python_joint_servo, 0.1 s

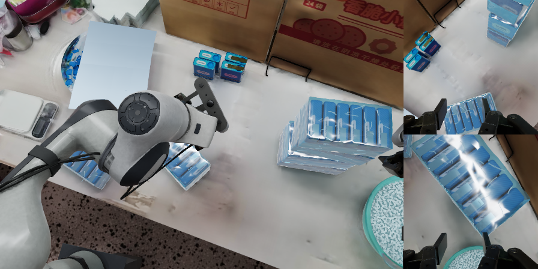R joints 18 -20 -36 -116 -1 108 -75, 481 -461 430, 19 15 -97, 84 -54 8, 53. L joints -25 -19 -7 -128 -5 131 24, 465 5 400, 29 -22 -93, -79 -61 -10, 53. Camera 199 -55 1237, 27 6 -96, 21 -98 0
right.servo_j([0.313, -0.345, -0.625, -2.024, -0.011, 1.878, -1.301])
right.gripper.move(0.053)
left.servo_j([-0.428, -0.327, -0.128, -2.240, -0.085, 2.279, 0.415])
left.gripper.move(0.053)

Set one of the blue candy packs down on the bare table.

right.servo_j([0.351, -0.229, -0.693, -1.900, 0.062, 1.810, -1.446])
left.servo_j([-0.446, -0.217, -0.155, -2.119, -0.065, 2.272, 0.449])
